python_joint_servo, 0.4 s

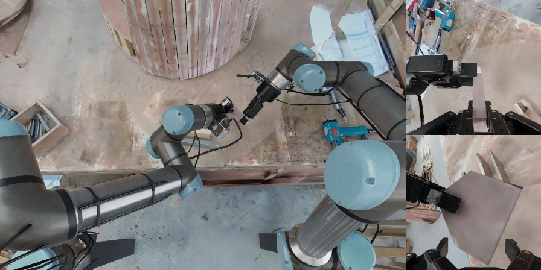R joints 88 -69 99 -87 -57 109, 469 -187 136, -43 56 -71, 69 -30 -66, 88. L joints 27 -65 107 -176 -83 -97, 479 -127 177, 42 -57 -71, -43 57 -70, 20. Camera 78 0 985, 36 -3 -93, -4 -100 2
right.servo_j([1.532, -1.208, 1.720, -1.519, -0.990, 1.908])
right.gripper.move(0.088)
left.servo_j([0.470, -1.127, 1.860, -3.079, -1.452, -1.691])
left.gripper.move(0.020)

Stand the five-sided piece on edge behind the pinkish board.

right.servo_j([1.445, -1.242, 1.638, -1.358, -1.037, 1.824])
left.servo_j([0.481, -1.133, 1.842, -3.025, -1.459, -1.719])
left.gripper.move(0.000)
